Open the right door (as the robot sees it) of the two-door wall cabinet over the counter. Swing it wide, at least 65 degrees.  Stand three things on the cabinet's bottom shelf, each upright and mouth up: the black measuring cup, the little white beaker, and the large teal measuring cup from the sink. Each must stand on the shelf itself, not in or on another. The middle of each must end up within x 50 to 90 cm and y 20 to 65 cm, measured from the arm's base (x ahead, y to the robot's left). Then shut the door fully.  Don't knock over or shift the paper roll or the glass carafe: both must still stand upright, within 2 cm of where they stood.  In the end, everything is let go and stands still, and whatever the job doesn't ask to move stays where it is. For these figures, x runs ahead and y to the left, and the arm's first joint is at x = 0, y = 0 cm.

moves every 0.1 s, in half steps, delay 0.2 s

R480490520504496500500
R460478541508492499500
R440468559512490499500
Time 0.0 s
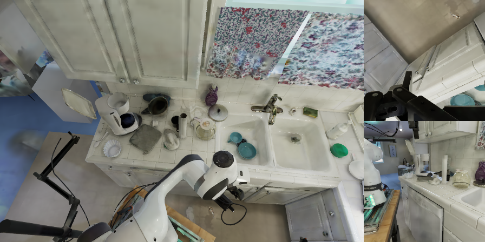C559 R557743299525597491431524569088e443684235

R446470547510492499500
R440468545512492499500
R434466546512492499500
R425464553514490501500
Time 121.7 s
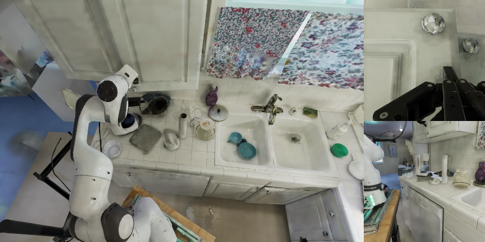C559 R434686425496564577400501495000e437681262

R503478554500510502500
R504480545500508502500
R505480537500506502500
R505480531
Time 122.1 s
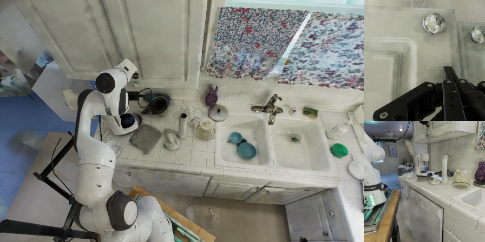C559 R434686433500565576400500499000e439680270

R506480527
R506482525
R508484523
R507484517
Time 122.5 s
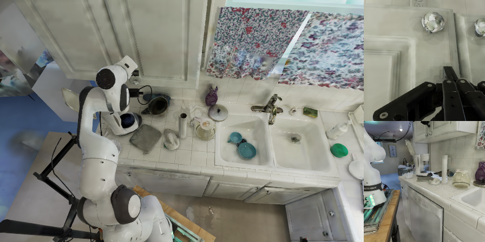C559 R434685436499565576400500499000e441679273

R500500500500500500500
R500500500
hold
hold
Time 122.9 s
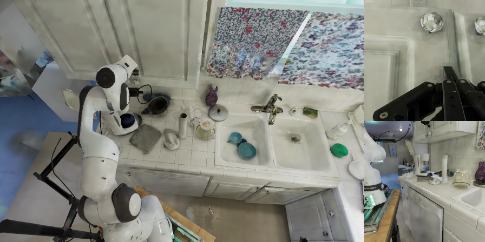C559 R434685436499565576400500499000e441679273

hold
R501488472
R503476444
R503476444502500500500
R503476426506502499540
R501482418506504497540
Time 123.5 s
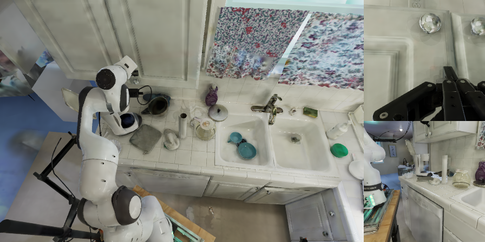C559 R433682432497563577400498498001e440679268

R505488424507506495540
R505488426509508495540
R506492434509508495540
R507494440510506495540
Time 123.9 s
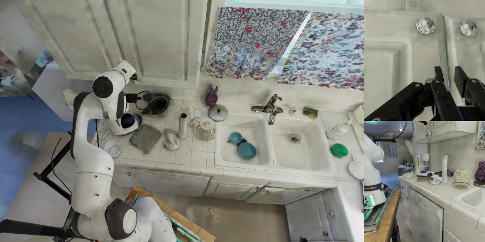C559 R432680424497561579400498498031e438681260

R507496448508504497540
R509500463506504497538
R509500469504504496528
R506500472504502496518
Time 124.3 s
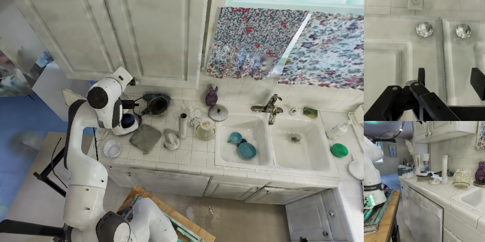C559 R432679416499557582400499500074e434683253

R504498472504502498509
R503496472
R503496472504502498500
R503496472
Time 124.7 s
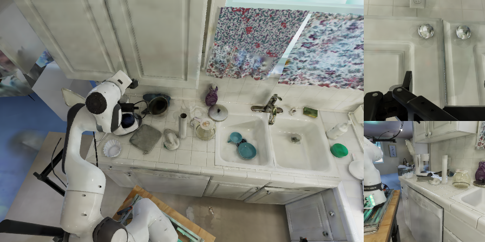C559 R432678414500556583400499501088e433684250

R502498478
R503500484
R503500488
R503500492
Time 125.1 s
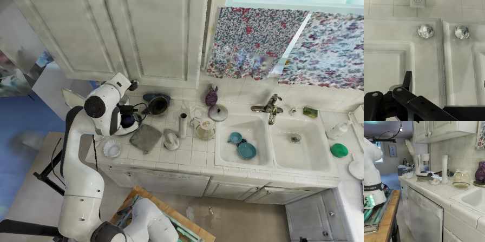C559 R432678412501555583400499501088e432685247

R503500492
R503500492
R503500492
R501500494
R498500496
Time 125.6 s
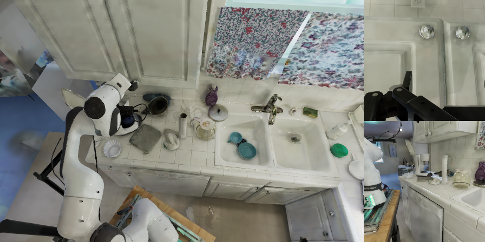C559 R433678411501555584400500501088e431686247

hold
hold
hold
hold
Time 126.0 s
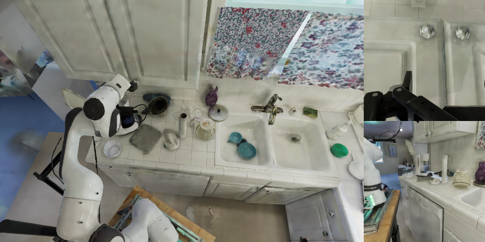C559 R433678411501555584400500502088e431686246

hold
hold
hold
hold
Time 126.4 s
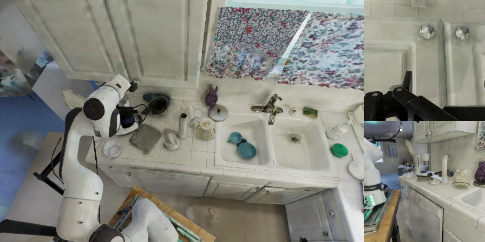C559 R433678411501555584400500502088e431686246

hold
hold
hold
hold
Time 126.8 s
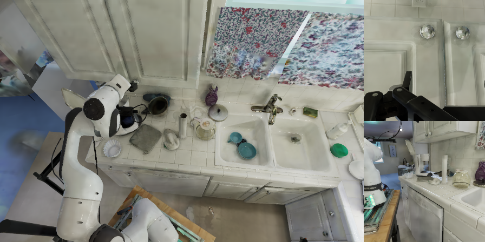C559 R433678411501555584400500502088e431686246

hold
hold
hold
hold
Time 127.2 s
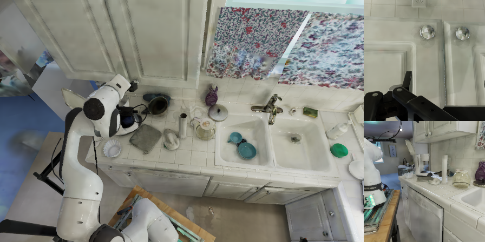C559 R433678411501555584400500502088e431686246

done
